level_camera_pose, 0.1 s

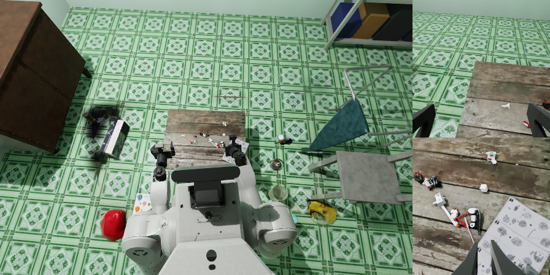R 140 1240 396, -15 76 64, 98 6 16, 13. L -270 1133 375, -4 35 94, 100 0 5, 89. Camera 1391, -1 94 34, 100 1 0
R535810349485576564598506516013 L432783344496535594600500505089

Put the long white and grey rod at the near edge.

R533819349483582555597502526014 L433783344496535594600500505089
